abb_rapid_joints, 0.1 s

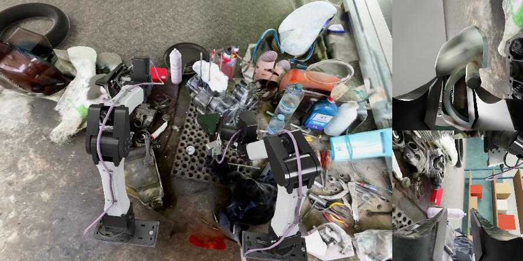R joints 21 116 49 55 -60 -93, 399 36 244, 16 98 -10, 14 8 99, 32. L joints 1 119 88 -4 -64 55, 476 420 314, 35 90 -25, -5 -25 -97, 35. Camera -118 21 1012, 52 3 -85, 10 -99 2
T_ROB_R: MoveAbsJ [20.5,116.0,49.2,54.9,-59.8,-93.2], vmax, fine, tool0;
T_ROB_R: g_MoveTo 32.0;
T_ROB_L: MoveAbsJ [0.5,119.1,88.0,-3.9,-64.1,55.2], vmax, fine, tool0;
T_ROB_L: g_MoveTo 34.9;

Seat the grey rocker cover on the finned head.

T_ROB_R: MoveAbsJ [20.6,116.4,49.5,55.1,-59.8,-93.4], vmax, fine, tool0;
T_ROB_R: g_MoveTo 31.5;
T_ROB_L: MoveAbsJ [1.2,122.0,86.7,6.0,-72.0,59.6], vmax, fine, tool0;
T_ROB_L: g_MoveTo 0.0;
